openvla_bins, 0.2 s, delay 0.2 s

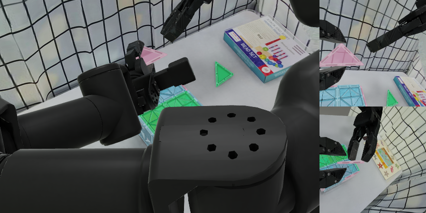R 20 -178 970, -58 78 23, -21 -41 89, 29. L -38 -121 966, 7 -49 87, 40 81 42, 54. Camera 872, 0 -64 -77

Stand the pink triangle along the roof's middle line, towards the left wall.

125 128 126 126 125 127 70 131 125 127 132 129 131 102
